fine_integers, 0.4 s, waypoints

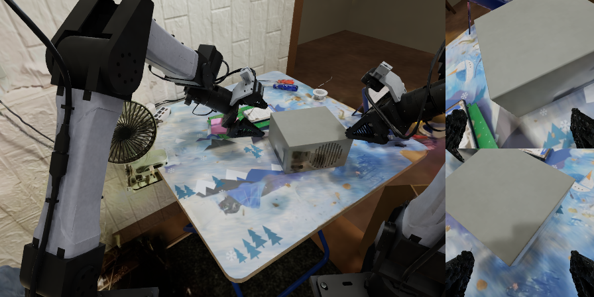R 309 -297 114, 49 52 -69, 70 -72 -5, 88. L 404 -99 81, -7 -87 -49, -93 24 -28, 91. Camera -153 12 461, 76 -1 -64, -5 -100 -4
30860,-29712,11416,-24370,-9630,-10070,8846,40394,-9876,8058,12535,-19056,10450,9147

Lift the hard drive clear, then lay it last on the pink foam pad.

34307,-21170,14933,-26247,-10151,-7862,9400,49842,-8855,10666,18226,-16371,9403,9148
